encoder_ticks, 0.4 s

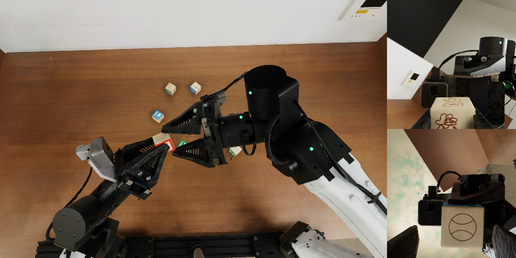R joints 33 73 75 -29 -55 95, 209 59 385, -4 96 -27, -47 -25 -85, 60. L joints -21 34 16 44 29 -51, 206 85 374, 56 -73 40, -77 -29 56, 30. Camera 69 30 787, 37 -2 -93, -3 -100 1
2425,2879,2906,1719,1420,3129,60,1811,2431,2232,2549,2380,1465,30

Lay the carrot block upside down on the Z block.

2456,2898,2900,1746,1452,3160,60,1811,2431,2232,2549,2380,1465,19
